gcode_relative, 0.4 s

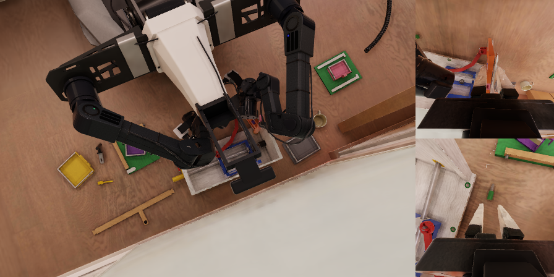R 90 -89 54, 21 -53 -82, -96 -28 -7, 27. L 78 152 153, 1 0 -100, -17 98 0, 17. Camera 328 -115 1494, -13 6 -99, 42 91 0

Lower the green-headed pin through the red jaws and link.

T1 G91 G1 X4.1 Y0.1 Z0.4 A-1.0 B3.7 C-5.4 S28.2
T2 G91 G1 X0.0 Y0.0 Z0.0 A0.0 B0.0 C0.0 S3.5
